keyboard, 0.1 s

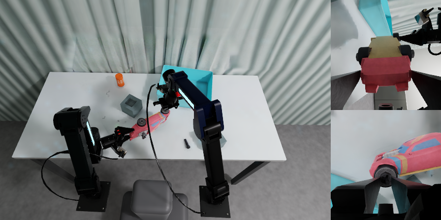R 22 834 548, -23 97 4, -90 -20 -39, 19. L -151 872 423, 87 17 46, 23 -97 -9, 91. Camera 1003, 2 84 54, 100 -2 0

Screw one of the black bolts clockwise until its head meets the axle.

R> s2 x19 L> x38
